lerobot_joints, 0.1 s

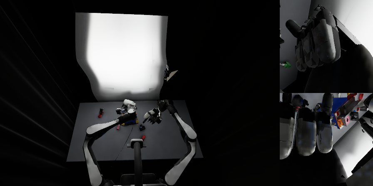R joints -8 -74 102 30 -77 -6, 420 -84 237, -30 95 -3, -15 -1 99, 90, tips 24 135 75, 29 18 84, 25 75 10, 40 75 -2, 55 74 -17. L joints 5 -96 80 64 70 4, 531 65 177, -1 -26 -96, 99 14 -5, 47, tips 33 -110 72, 34 -38 74, 16 -73 11, 30 -72 -4, 44 -72 -18. Camera -43 -9 1192, 62 -3 -79, -2 -100 3
{"right_j1.pos": -8.3, "right_j2.pos": -74.0, "right_j3.pos": 101.7, "right_j4.pos": 30.2, "right_j5.pos": -76.9, "right_j6.pos": -6.5, "right_grip.pos": 94, "right_thumb_x.pos": 24.2, "right_thumb_y.pos": 135.2, "right_thumb_z.pos": 74.9, "right_index_x.pos": 29.5, "right_index_y.pos": 17.7, "right_index_z.pos": 84.3, "right_middle_x.pos": 24.9, "right_middle_y.pos": 74.9, "right_middle_z.pos": 9.9, "right_ring_x.pos": 40.0, "right_ring_y.pos": 74.7, "right_ring_z.pos": -1.7, "right_little_x.pos": 55.1, "right_little_y.pos": 74.2, "right_little_z.pos": -17.3, "left_j1.pos": 5.4, "left_j2.pos": -96.1, "left_j3.pos": 80.1, "left_j4.pos": 63.7, "left_j5.pos": 70.0, "left_j6.pos": 3.8, "left_grip.pos": 49, "left_thumb_x.pos": 33.0, "left_thumb_y.pos": -110.2, "left_thumb_z.pos": 71.8, "left_index_x.pos": 34.3, "left_index_y.pos": -37.5, "left_index_z.pos": 74.2, "left_middle_x.pos": 16.2, "left_middle_y.pos": -72.8, "left_middle_z.pos": 10.9, "left_ring_x.pos": 30.4, "left_ring_y.pos": -72.4, "left_ring_z.pos": -3.7, "left_little_x.pos": 43.8, "left_little_y.pos": -71.8, "left_little_z.pos": -17.8}

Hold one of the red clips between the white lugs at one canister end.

{"right_j1.pos": -7.2, "right_j2.pos": -68.6, "right_j3.pos": 94.9, "right_j4.pos": 25.7, "right_j5.pos": -69.7, "right_j6.pos": -9.7, "right_grip.pos": 100, "right_thumb_x.pos": 24.2, "right_thumb_y.pos": 135.1, "right_thumb_z.pos": 74.9, "right_index_x.pos": 29.6, "right_index_y.pos": 18.3, "right_index_z.pos": 84.3, "right_middle_x.pos": 24.9, "right_middle_y.pos": 74.9, "right_middle_z.pos": 10.0, "right_ring_x.pos": 40.0, "right_ring_y.pos": 74.7, "right_ring_z.pos": -1.8, "right_little_x.pos": 55.1, "right_little_y.pos": 74.2, "right_little_z.pos": -17.4, "left_j1.pos": 5.2, "left_j2.pos": -96.2, "left_j3.pos": 80.1, "left_j4.pos": 63.2, "left_j5.pos": 70.0, "left_j6.pos": 4.2, "left_grip.pos": 55, "left_thumb_x.pos": 33.1, "left_thumb_y.pos": -109.5, "left_thumb_z.pos": 71.7, "left_index_x.pos": 34.3, "left_index_y.pos": -37.9, "left_index_z.pos": 74.1, "left_middle_x.pos": 16.3, "left_middle_y.pos": -72.8, "left_middle_z.pos": 11.0, "left_ring_x.pos": 30.4, "left_ring_y.pos": -72.4, "left_ring_z.pos": -3.6, "left_little_x.pos": 43.8, "left_little_y.pos": -71.8, "left_little_z.pos": -17.8}
